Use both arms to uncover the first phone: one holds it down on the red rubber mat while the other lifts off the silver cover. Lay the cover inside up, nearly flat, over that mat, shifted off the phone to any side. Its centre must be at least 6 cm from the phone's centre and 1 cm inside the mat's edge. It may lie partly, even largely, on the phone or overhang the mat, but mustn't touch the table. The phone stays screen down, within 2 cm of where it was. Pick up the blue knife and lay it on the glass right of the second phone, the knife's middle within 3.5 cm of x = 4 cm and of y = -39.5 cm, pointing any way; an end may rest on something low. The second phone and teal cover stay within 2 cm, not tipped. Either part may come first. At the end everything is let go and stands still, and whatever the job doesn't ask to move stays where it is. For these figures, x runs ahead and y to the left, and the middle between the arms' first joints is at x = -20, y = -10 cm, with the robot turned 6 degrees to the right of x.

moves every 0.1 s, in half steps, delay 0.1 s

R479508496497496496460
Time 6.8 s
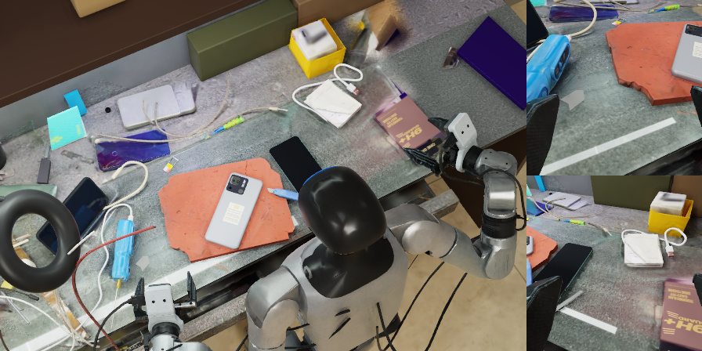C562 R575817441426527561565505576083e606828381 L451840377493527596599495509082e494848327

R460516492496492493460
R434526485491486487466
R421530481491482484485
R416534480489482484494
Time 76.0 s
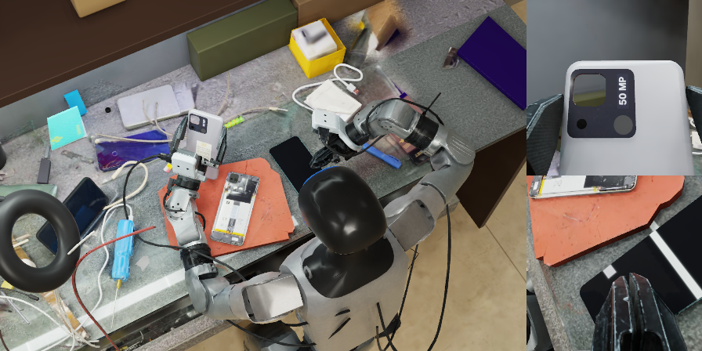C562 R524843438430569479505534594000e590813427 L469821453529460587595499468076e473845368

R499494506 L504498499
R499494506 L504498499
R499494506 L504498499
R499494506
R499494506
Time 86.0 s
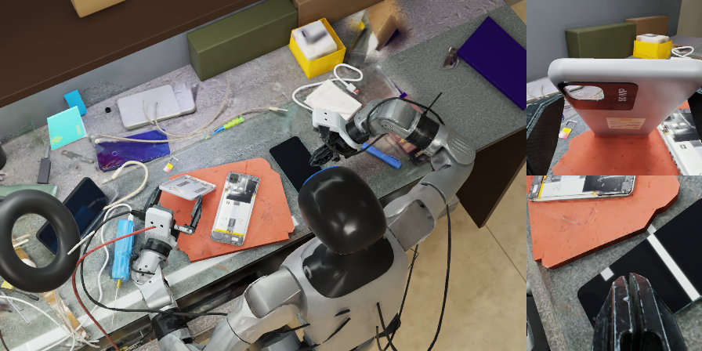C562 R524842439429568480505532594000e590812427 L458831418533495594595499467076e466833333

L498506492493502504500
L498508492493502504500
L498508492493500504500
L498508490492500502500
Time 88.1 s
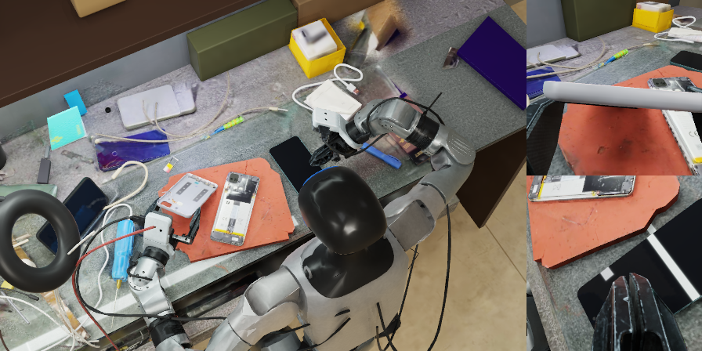C562 R524842439429568480505532594000e590812427 L457836414533510594594497467076e466828329

L498492500
L500494500
L500494500
L500496500
L500496502
L500496502
L500496502
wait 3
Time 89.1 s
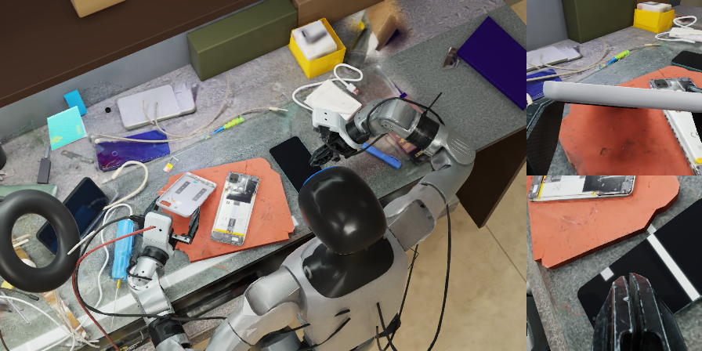C562 R524842439429568480505532594000e590812427 L456836414533510594595499467076e466828329

hold
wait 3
L498510492492500502500
L495520487485500505500
L492528481479500506500
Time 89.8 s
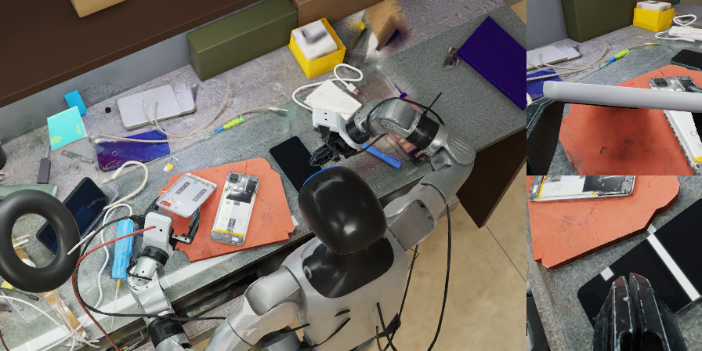C562 R524842439430568480505532594000e590812427 L457836414533512594594499467076e466828329

L493524485481500506500
L493530485481500506500
L493534485479498506500
L493538483477498507500
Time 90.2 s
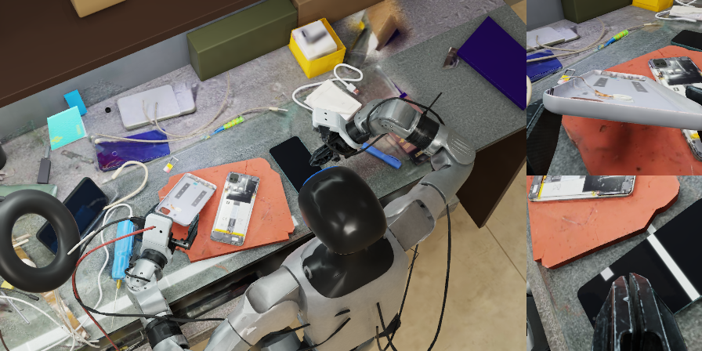C562 R524842439430568480505532594000e590812427 L456840411533522592594499466075e465824328

L491530485481498506500
L492526489483498507500
L492528489483498505500
L492528489483498505500
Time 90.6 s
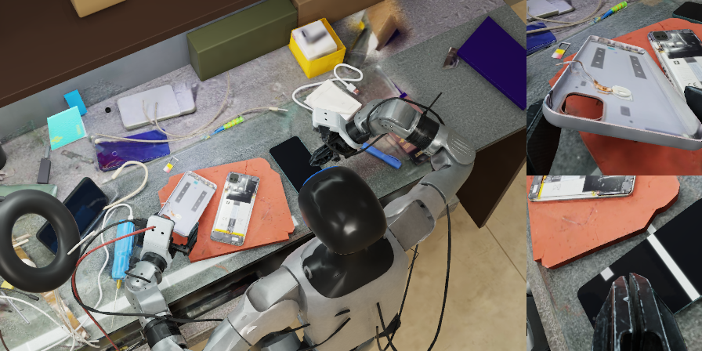C562 R524842439430568480505532594000e590812427 L456845409532533589594499466074e465822327

L492526491483498505500
L494528491485498505500
L495522493486498503500
L496520493490498502507
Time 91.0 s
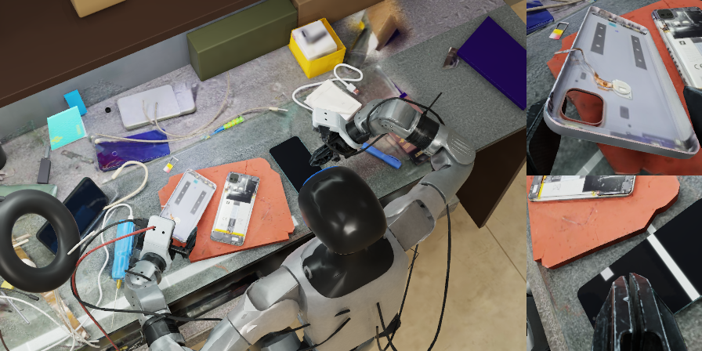C562 R524842439430568480505532594000e590812427 L455848408531541586594499466073e464820327

L497520495492498502500
L497518495494498501500
L497518495494498501507
L495516495494498501500
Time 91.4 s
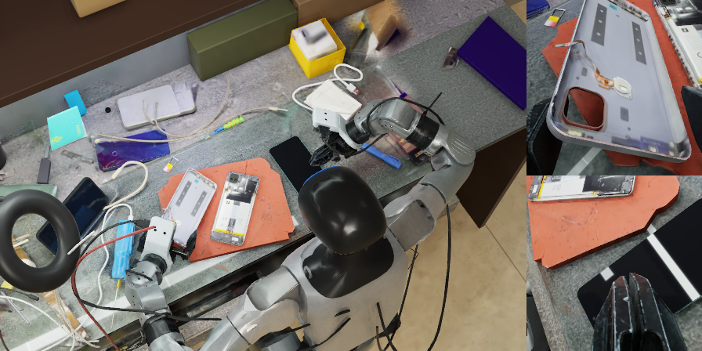C562 R524842439430568480505532594000e590812427 L455851407531544584594498466070e464820327

L495516497494498501500
L500500500500500500507
L500500500
hold
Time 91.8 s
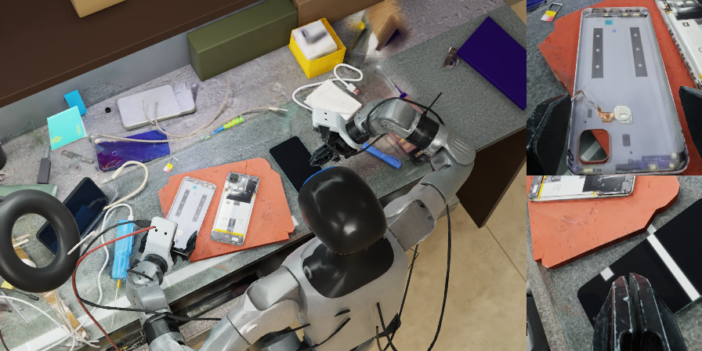C562 R524842439430568480505532594000e590812427 L455852407531546583594498466067e464820328

L498500500500500500507
hold
hold
L497504496498498500507
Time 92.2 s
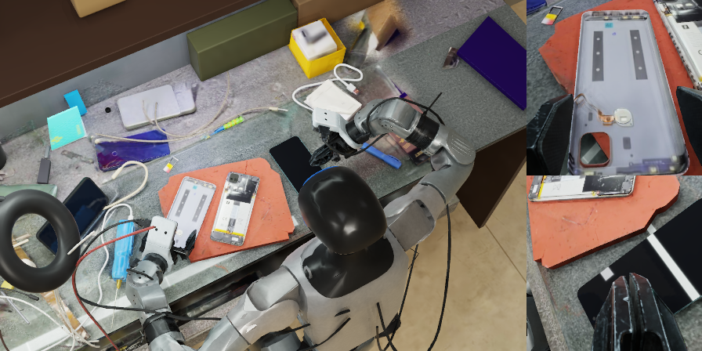C562 R524842439430568480505532595000e590812427 L455851408531545584594499466064e464820328

L497504496
L496502499
L498500500500500500507
hold
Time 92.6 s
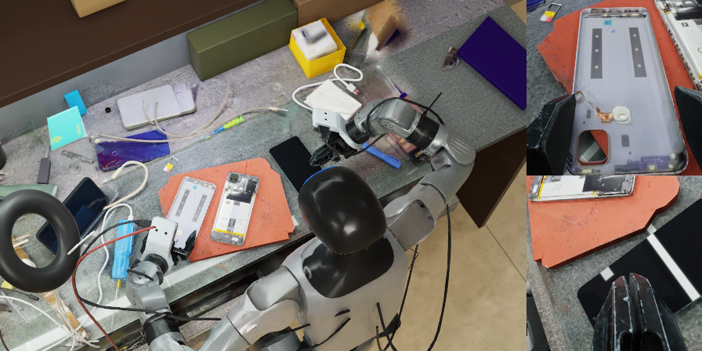C562 R524842439430568480505532595000e590812427 L455852407531545583594499466061e464820328

L496502499
L495504497498498500507
L495504497
L497502496
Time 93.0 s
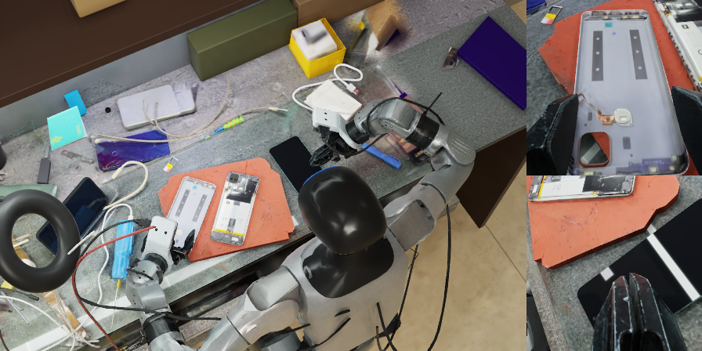C562 R524842439430568480505532595000e590812427 L455852408531545583594499466057e463820328

L498502498500498500507
hold
hold
L498500498500500500507
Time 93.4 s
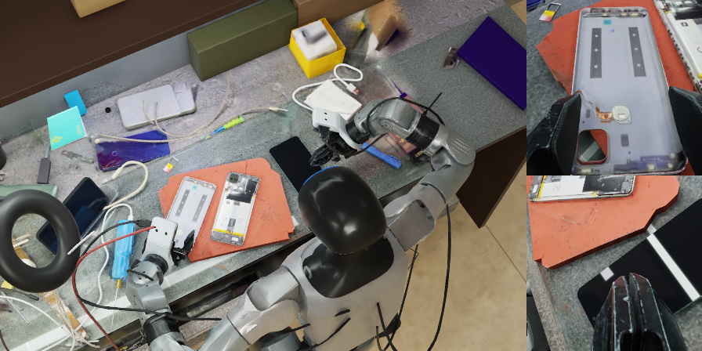C562 R524842439430568480505532595000e590812427 L455852407531546583594498466054e464820328

L498500500
L496500501
L496500499500498500507
L497502496
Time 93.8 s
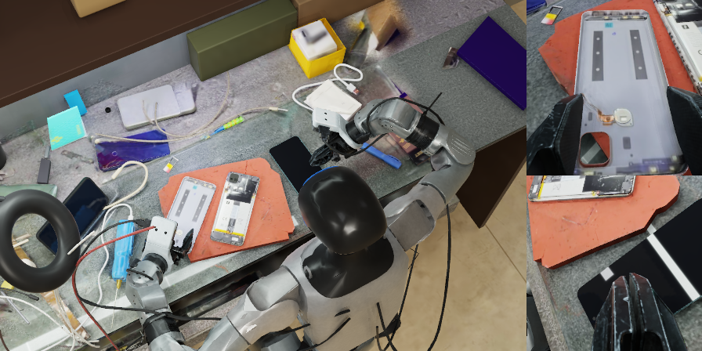C562 R524842439430568480505532595000e590812427 L455851408531545584594499466051e464820328

hold
L498498500500500502507
hold
hold
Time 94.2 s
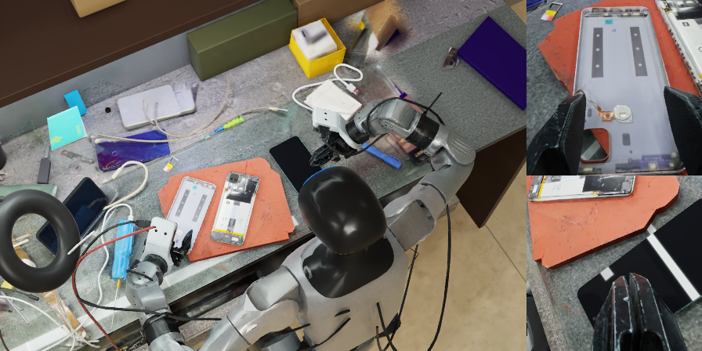C562 R524842439430568480505532595000e590812427 L455852407531545583594498466047e464820328

L498500500500500500507
hold
hold
L498502498500498500507
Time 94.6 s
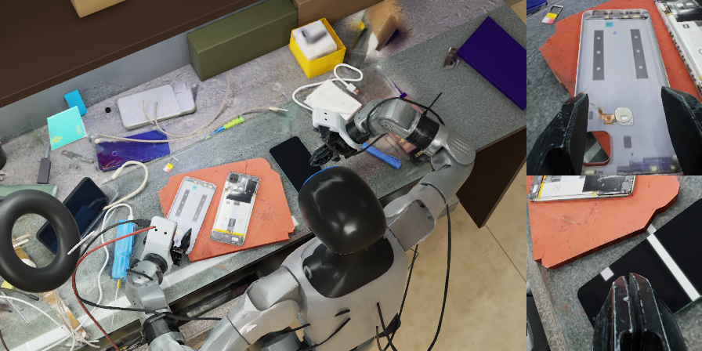C562 R524842439430568480505532595000e590812427 L455851408531545584594499466044e464820328

hold
hold
L500500500500500500507
hold
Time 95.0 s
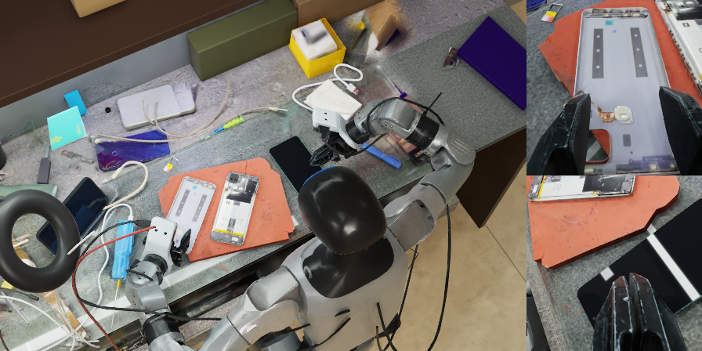C562 R524842439430568480505532595000e590812427 L455852407531545584594498466041e464820328

hold
L500500500500500500507
hold
hold
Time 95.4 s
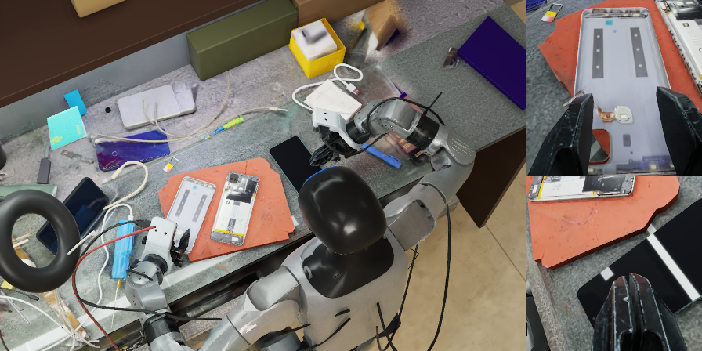C562 R524842439430568480505532595000e590812427 L455852407531545584594498466037e464820328

L500500500500500500507
hold
hold
L500500500500500500507
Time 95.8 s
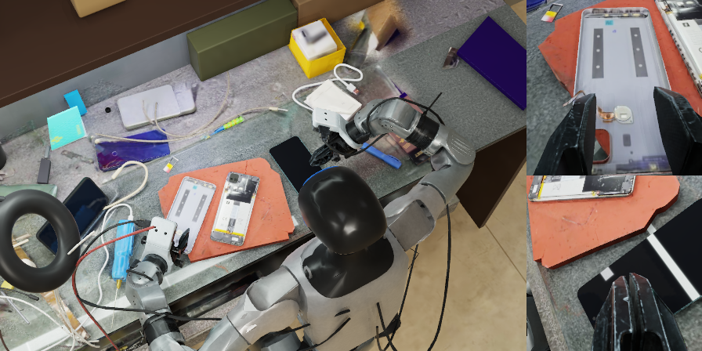C562 R524842439430568480505532595000e590812427 L455852407531545584594499466034e464820328

hold
hold
L500500500500500500507
hold
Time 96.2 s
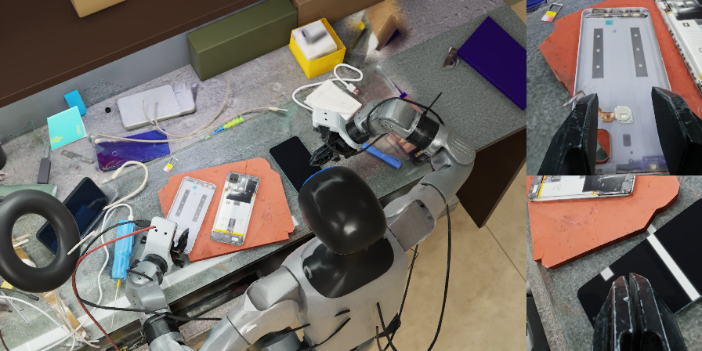C562 R524842439430568480505532595000e590812427 L455852407531545584594499466031e464820328

hold
L500500500500500500507
hold
hold
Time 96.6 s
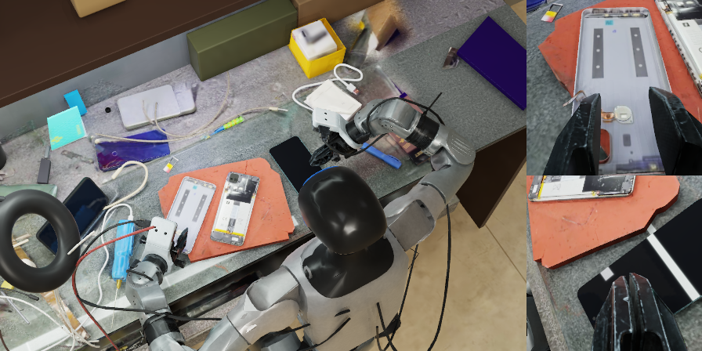C562 R524842439430568480505532595000e590812427 L455852407531545584594499466028e464820328

L500500500500500500507
hold
hold
L500500500500500500507
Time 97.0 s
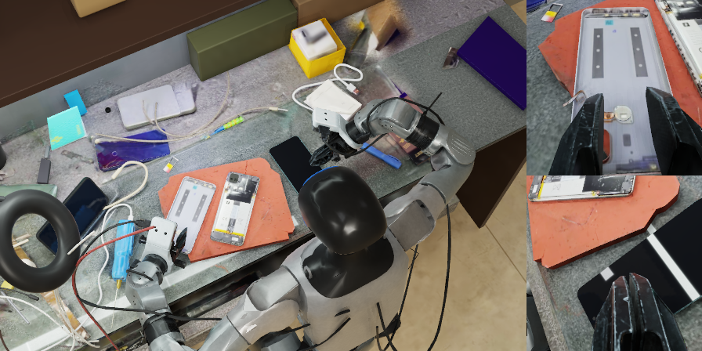C562 R524842439430568480505532595000e590812427 L455852407531545584594499466025e464820328

hold
hold
L500500500500500500507
hold
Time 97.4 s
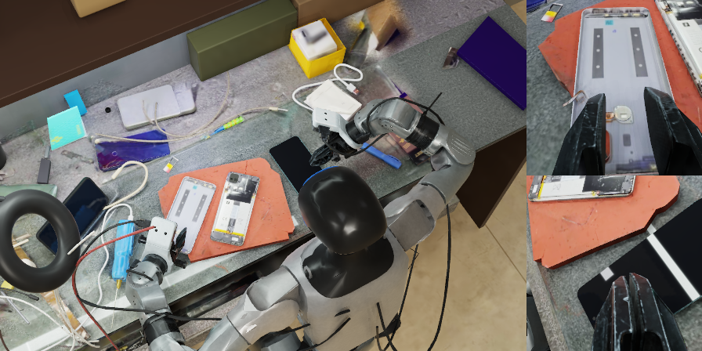C562 R524842439430568480505532595000e590812427 L455852407531545584594499466021e464820328

hold
L500500500500500500507
hold
hold
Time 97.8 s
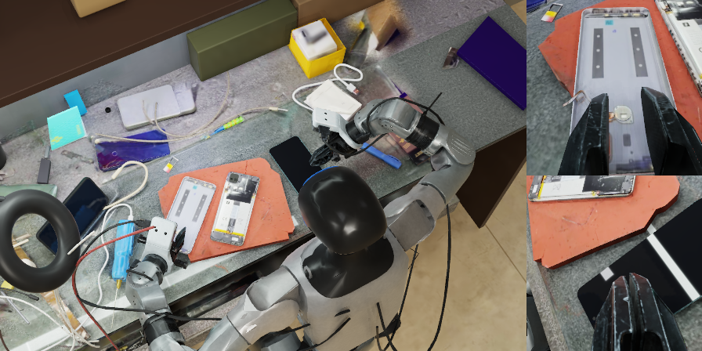C562 R524842439430568480505532595000e590812427 L455852407531545584594499466018e464820328

L500500500500500500507
hold
hold
L497480496500500500540
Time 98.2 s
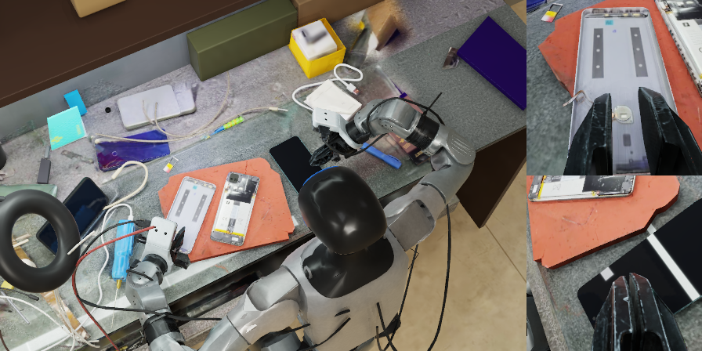C562 R524842439430568480505532595000e590812427 L455852407531545584594499466015e464820327

L496460491500500500540
L491428475507500496540
L487402464519500492534
L489422476517500495521
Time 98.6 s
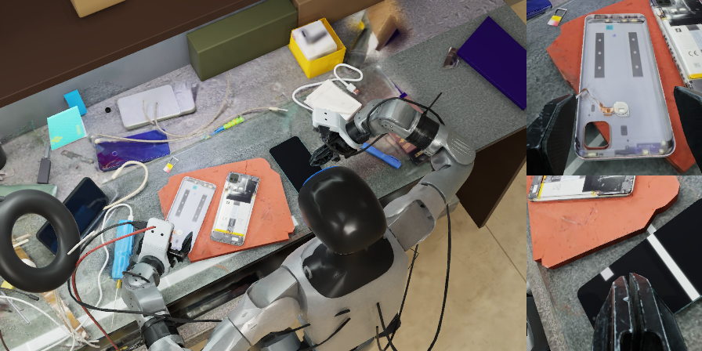C562 R524842439430568480505532595000e590812427 L454846403531545584594498466067e464817325

L494454491512500500508
L500482500
L500494500
hold
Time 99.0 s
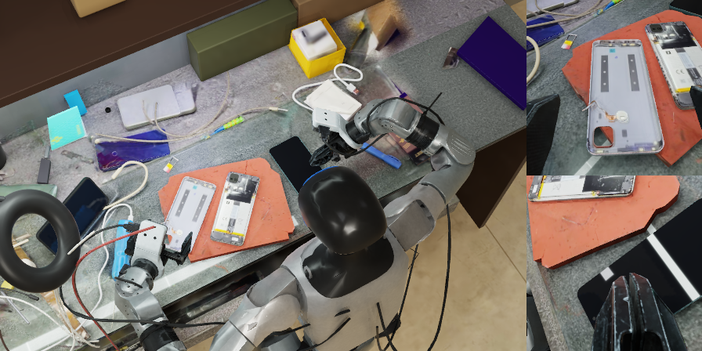C562 R524842439430568480505532595000e590812427 L452838401531539586594500466082e466816323

hold
hold
hold
hold
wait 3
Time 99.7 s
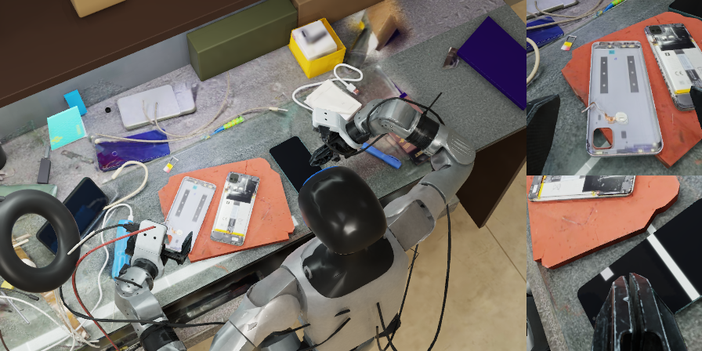C562 R524842439430568480505532595000e590812427 L453838402531539587594499466082e466816323

hold
hold
hold
hold
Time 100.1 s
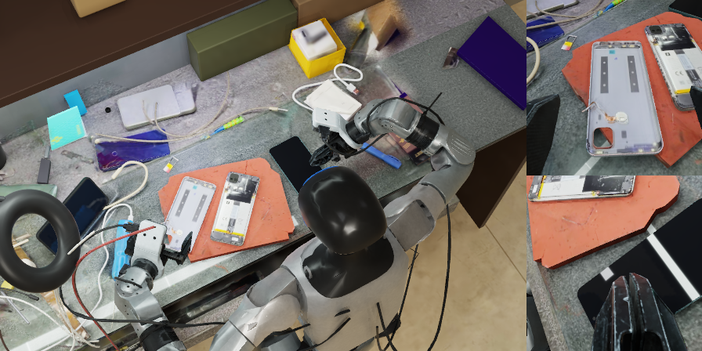C562 R524842439430568480505532595000e590812427 L453838402531539587594499466082e466816323

hold
